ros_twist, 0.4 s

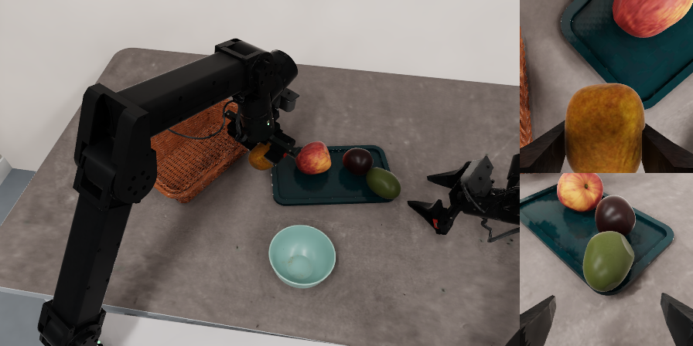R 384 -263 70, 48 72 -50, 83 -56 -1, 81. L 404 62 107, 14 -11 -98, -54 -84 2, 48. Camera -135 -2 722, 62 8 -78, 13 -99 0

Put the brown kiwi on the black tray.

right_twist: {linear: {x: 0.000, y: 0.000, z: 0.000}, angular: {x: 0.00, y: 0.00, z: 0.00}}
right_gripper: {position: 0.081}
left_twist: {linear: {x: -0.002, y: -0.112, z: -0.080}, angular: {x: 0.00, y: 0.02, z: -0.07}}
left_gripper: {position: 0.005}
